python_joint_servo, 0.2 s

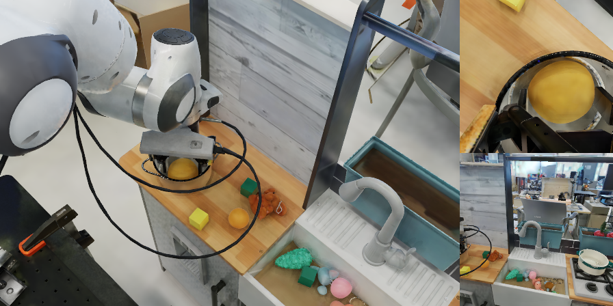R joints 9 61 6 -91 -15 145 -16, 602 150 194, -10 -8 -99, -66 75 1, 72. Camera 255 -349 1078, 41 42 -81, 71 -70 0
arm.servo_j([0.150, 1.068, 0.098, -1.588, -0.261, 2.535, -0.284])
arm.gripper.move(0.072)

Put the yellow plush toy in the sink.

arm.servo_j([0.146, 1.067, 0.100, -1.599, -0.256, 2.565, -0.265])
arm.gripper.move(0.033)
